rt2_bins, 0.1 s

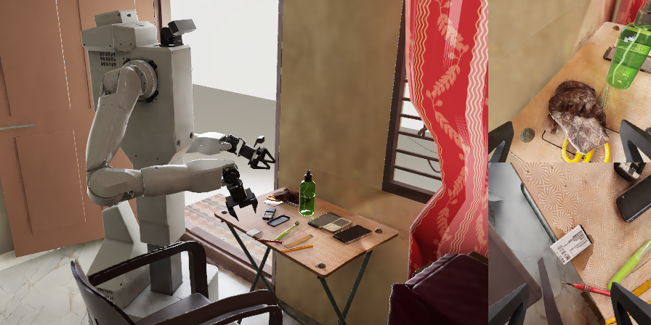R 475 -158 95, 17 33 -93, 80 50 33, 69. L 443 256 157, 93 1 -37, 1 -100 0, 89. Camera 1027 -1642 889, -33 88 -34, 94 35 0

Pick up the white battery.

0 129 131 127 120 130 140 56 128 128 128 128 128 128 2
